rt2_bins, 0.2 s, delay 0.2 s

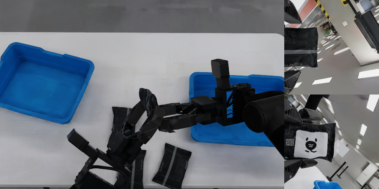R 394 -40 213, -29 95 11, 63 28 -73, 75. L 427 -35 238, 81 -53 27, -50 -37 78, 96. Camera 129 -21 845, 46 2 -89, 5 -100 0

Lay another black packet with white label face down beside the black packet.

0 128 128 128 128 128 128 171 128 129 128 128 128 128 26
